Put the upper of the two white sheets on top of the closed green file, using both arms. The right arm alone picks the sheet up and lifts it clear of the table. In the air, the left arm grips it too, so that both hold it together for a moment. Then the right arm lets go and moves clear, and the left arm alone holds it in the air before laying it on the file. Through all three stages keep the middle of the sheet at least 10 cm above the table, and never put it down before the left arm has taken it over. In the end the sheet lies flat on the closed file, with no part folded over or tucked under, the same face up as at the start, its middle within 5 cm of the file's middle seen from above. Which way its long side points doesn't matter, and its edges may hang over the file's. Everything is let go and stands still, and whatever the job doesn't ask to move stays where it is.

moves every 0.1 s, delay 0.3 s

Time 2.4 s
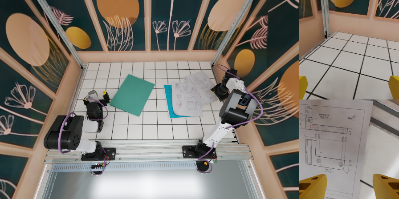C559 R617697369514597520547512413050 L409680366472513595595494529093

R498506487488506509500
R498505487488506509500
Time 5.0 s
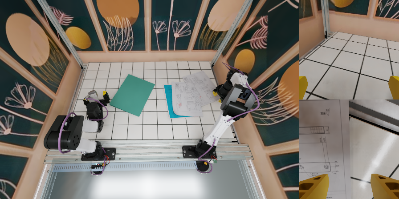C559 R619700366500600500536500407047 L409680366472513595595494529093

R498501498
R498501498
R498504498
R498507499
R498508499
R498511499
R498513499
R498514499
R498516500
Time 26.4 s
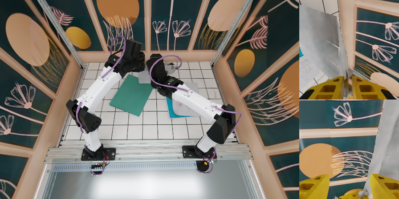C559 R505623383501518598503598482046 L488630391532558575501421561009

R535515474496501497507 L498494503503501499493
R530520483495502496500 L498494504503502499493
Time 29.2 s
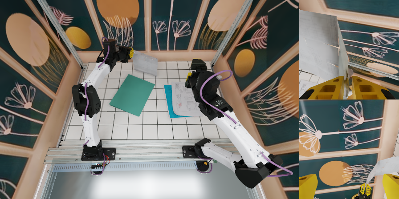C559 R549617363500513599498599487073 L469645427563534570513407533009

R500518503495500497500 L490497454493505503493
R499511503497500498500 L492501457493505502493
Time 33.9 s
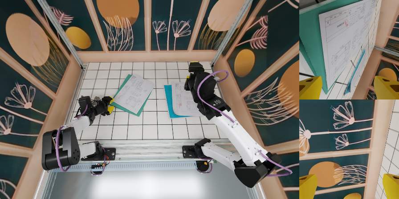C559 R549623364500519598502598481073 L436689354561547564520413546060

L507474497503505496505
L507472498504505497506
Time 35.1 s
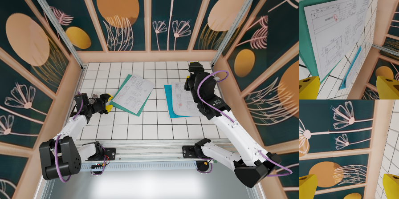C559 R549623364500519598502598481074 L436681353561548563520414547065

L506477501507504497500
L506477501507504497500
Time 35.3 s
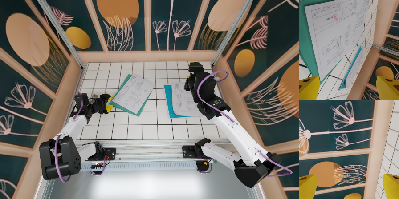C559 R549623364500519598502598481074 L436681353561548563520414547065

L506477501507504497500
L506477501507504497500
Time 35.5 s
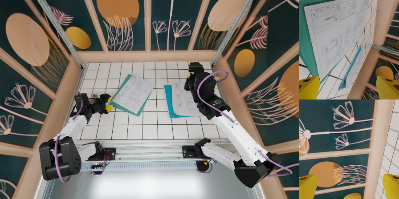C559 R549623364500519598502598481074 L436681353561548563520414547065

L506477501507504497500
L506479501506504497500
L504485501504503498500
L503493501
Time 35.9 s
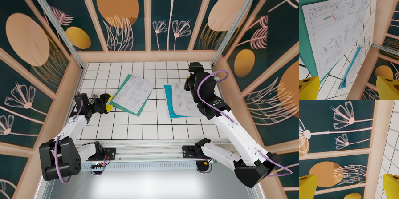C559 R549623364500519598502598481074 L436680353562547563520413546065

L502497500
L501498500
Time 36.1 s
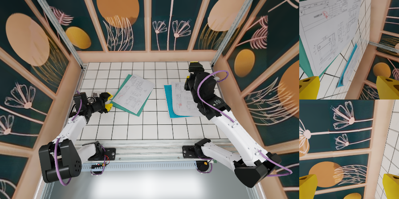C559 R549623364500519598502598481074 L437676353564544563520411542065

L501498500
L501498500
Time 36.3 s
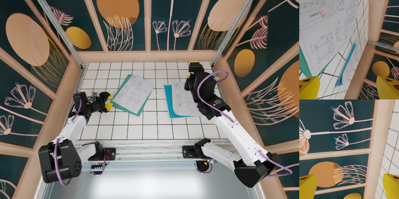C559 R549623364500519598502598481074 L437676353564543563520411541065

hold
L501498500
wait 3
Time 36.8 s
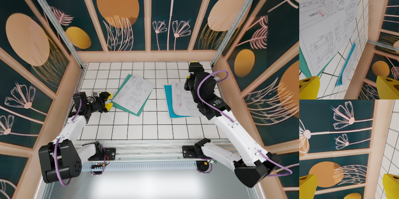C559 R549623364500519598502598481074 L437675353564543563519411541065

hold
hold
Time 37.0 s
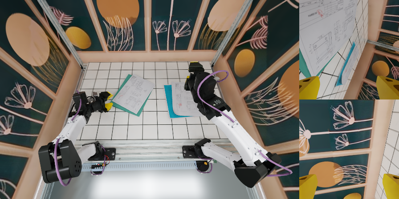C559 R549623364500519598502598481074 L437675353565543563519411541065

hold
hold
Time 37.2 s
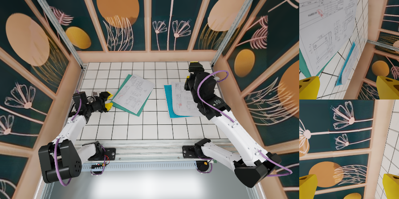C559 R549623364500519598502598481074 L437675353565543563519411541065

hold
hold
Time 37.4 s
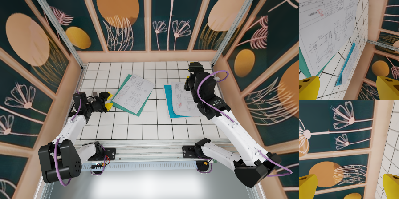C559 R549623364500519598502598481074 L437675353565543563519411541065

hold
hold
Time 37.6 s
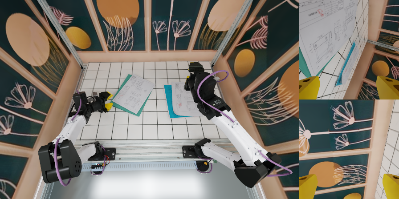C559 R549623364500519598502598481074 L437675353565543563519411541065

hold
hold
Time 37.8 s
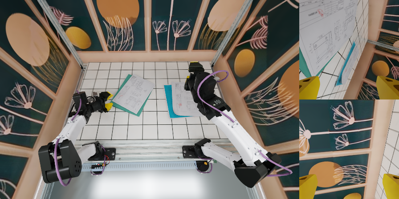C559 R549623364500519598502598481074 L437675353565543563519411541065

hold
hold
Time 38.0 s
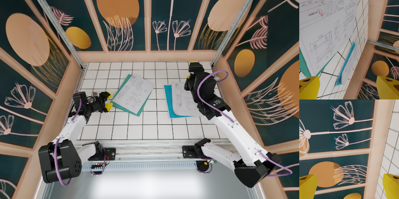C559 R549623364500519598502598481074 L437675353565543563519411541065

done
